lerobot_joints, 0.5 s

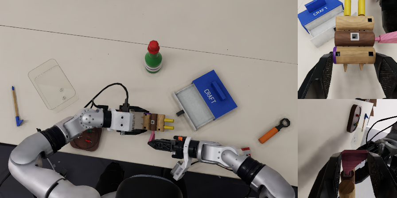R joints -47 -67 68 -20 -56 -27 -12, 191 6 78, 4 94 -35, -21 35 91, 32. L joints -47 69 -68 -9 -42 -14 -31, 253 43 75, 16 -88 -44, -97 -6 -22, 50. Camera 88 7 970, 25 3 -97, 14 -99 0
{"right_j1.pos": -46.6, "right_j2.pos": -66.9, "right_j3.pos": 67.6, "right_j4.pos": -20.0, "right_j5.pos": -55.5, "right_j6.pos": -27.5, "right_j7.pos": -11.9, "right_grip.pos": 39, "left_j1.pos": -47.2, "left_j2.pos": 69.1, "left_j3.pos": -68.2, "left_j4.pos": -8.6, "left_j5.pos": -42.0, "left_j6.pos": -13.5, "left_j7.pos": -31.5, "left_grip.pos": 61}

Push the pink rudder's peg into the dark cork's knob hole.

{"right_j1.pos": -49.1, "right_j2.pos": -65.2, "right_j3.pos": 67.5, "right_j4.pos": -16.0, "right_j5.pos": -54.3, "right_j6.pos": -30.2, "right_j7.pos": -12.7, "right_grip.pos": 0, "left_j1.pos": -47.3, "left_j2.pos": 69.1, "left_j3.pos": -68.3, "left_j4.pos": -8.6, "left_j5.pos": -42.0, "left_j6.pos": -13.6, "left_j7.pos": -31.4, "left_grip.pos": 11}
